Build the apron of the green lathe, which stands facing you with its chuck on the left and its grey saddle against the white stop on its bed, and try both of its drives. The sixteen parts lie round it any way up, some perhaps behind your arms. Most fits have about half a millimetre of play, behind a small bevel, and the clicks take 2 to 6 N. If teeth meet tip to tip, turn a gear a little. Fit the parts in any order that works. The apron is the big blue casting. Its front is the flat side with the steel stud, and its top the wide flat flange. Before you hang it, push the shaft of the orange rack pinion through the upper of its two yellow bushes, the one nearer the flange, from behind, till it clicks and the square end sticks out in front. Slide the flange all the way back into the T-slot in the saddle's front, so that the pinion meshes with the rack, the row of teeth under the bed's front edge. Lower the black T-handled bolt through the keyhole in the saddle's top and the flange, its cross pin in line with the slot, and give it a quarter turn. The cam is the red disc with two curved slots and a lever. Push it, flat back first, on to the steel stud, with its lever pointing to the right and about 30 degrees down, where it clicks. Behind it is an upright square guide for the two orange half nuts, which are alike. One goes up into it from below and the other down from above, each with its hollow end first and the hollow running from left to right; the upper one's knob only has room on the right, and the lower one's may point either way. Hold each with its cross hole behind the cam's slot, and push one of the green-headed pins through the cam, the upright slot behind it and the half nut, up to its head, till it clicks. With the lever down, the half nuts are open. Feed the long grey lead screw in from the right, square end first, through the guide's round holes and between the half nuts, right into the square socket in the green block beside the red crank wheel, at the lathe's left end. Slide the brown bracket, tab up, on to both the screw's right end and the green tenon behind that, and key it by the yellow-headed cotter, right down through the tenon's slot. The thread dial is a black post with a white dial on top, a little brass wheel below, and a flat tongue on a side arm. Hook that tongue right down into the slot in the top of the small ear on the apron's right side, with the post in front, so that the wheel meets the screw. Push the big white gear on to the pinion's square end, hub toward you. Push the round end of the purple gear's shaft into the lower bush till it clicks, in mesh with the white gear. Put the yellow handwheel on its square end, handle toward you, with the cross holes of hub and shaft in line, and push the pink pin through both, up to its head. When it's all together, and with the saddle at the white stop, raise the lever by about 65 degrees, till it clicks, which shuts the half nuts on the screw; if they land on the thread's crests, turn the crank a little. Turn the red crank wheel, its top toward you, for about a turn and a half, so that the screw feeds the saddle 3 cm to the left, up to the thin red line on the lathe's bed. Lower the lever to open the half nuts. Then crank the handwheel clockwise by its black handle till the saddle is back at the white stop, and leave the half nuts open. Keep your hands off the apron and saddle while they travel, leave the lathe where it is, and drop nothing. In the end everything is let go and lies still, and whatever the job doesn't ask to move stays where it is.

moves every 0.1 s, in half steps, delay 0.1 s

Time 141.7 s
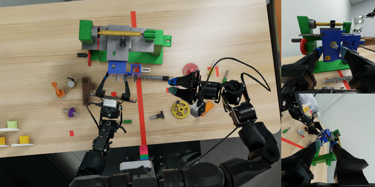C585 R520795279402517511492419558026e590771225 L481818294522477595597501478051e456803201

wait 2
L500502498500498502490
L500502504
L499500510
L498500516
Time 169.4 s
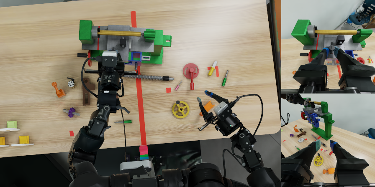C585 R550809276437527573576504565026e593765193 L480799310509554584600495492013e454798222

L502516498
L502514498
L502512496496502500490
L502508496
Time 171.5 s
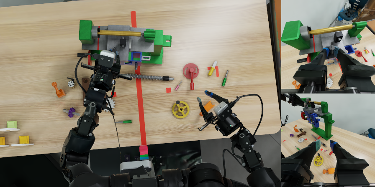C585 R550809276437527573576504565026e593765193 L480801309530553579594494468013e447796220

L500498502500528500490
L500498502502528500490
L500498502502528502490
L500498500502528502490
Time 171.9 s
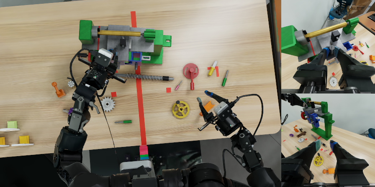C585 R550809276437527573576504565026e593765193 L481801309547554570585494447013e442793222

L500498500502530500490
L500498500502530500490
L502500502502528500490
L502500502502528502490
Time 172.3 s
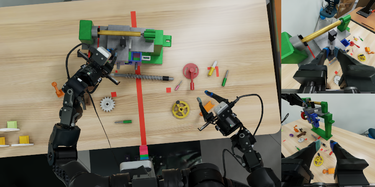C585 R550809276437527573576504565026e593765193 L481801308560553560573494432013e440790224

L502500500502530502490
L500498502502528502490e475466524
L500500502500526500490e467456525
L500500502502514502490
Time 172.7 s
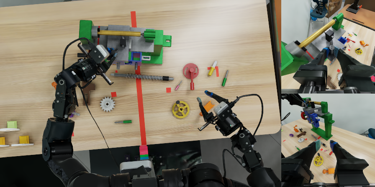C585 R550809276437527573576504565026e593765193 L481801308571553547558494419013e437786228

hold
hold
hold
R473494511502502500520 L502498502502500502514
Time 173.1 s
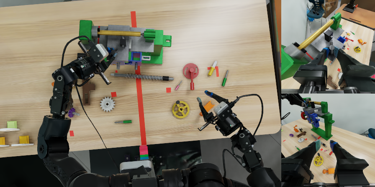C585 R550809276437527573576504565026e593766193 L481801308573553544555494417013e435783230

R445488523504502502520 L500500502502500502511
R441482522505500507512 L500498502502500502509
R441482524508500505500 L487488493e473478491
R437484526506500505500 L476482481502498498500e458472480
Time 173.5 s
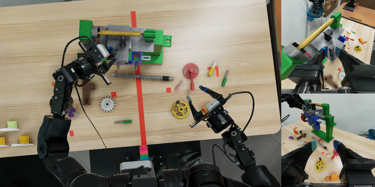C585 R542808279438526574577503563046e591770195 L482802307572554543554494416023e434782229

R425480528507498507500 L462484476
R450484521506500505500 L477486486
R450484519506500505500 L476496475504494496500
R441484524506502503500 L468506461507488493500
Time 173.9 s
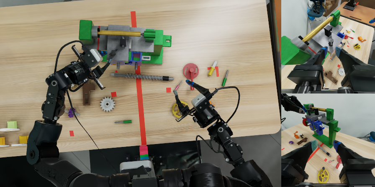C585 R530806284438522575578503563046e586780198 L476800302572553545556495417023e426778223

R427478529508500505500 L457510451507484493500e455480427
R450482519506500505500 L473506467504490496500e466474454
R452484521506500505500 L475510465504492496500
R441486526506500505500 L472510457507488493500
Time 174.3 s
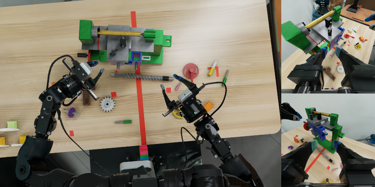C585 R520804288438518576578503563046e581787202 L470802296569549553562496422023e420776213

R427482529505500507500 L459522446507484495500
R456488520 L473510465504490496500
R454488519504500502500 L475510465504490496500
R445488527506502503500 L468506461509486493500
